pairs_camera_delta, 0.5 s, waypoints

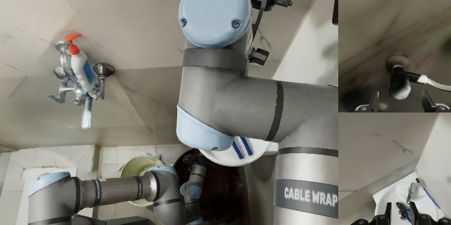R 153 -136 542, 34 -9 93, 86 42 -28, 28. L 208 158 1364, 27 -83 48, 45 -34 -83, 61. Camera 904, -12 -37 -92

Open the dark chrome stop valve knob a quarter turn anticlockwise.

done
